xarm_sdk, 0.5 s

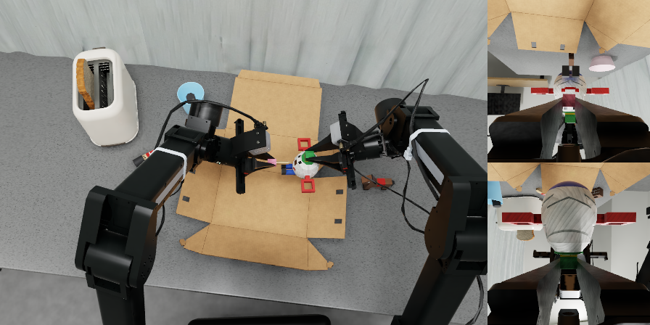R 389 -107 230, 0 94 -35, -100 0 1, 18. L 387 -17 201, 0 -87 -50, 100 0 -1, 14. Camera 60 52 956, 40 -2 -92, -2 -100 1
right.set_servo_cartesian([389.3, -106.6, 229.6, 178.9, 69.3, -91.3])
right.set_gripper_position(180)
left.set_servo_cartesian([386.6, -17.4, 200.7, -179.0, 60.0, 90.9])
left.set_gripper_position(138)

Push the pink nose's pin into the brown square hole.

right.set_servo_cartesian([389.4, -106.7, 229.5, 178.9, 69.3, -91.2])
right.set_gripper_position(0)
left.set_servo_cartesian([387.6, -18.4, 198.7, -177.7, 59.8, 92.2])
left.set_gripper_position(0)
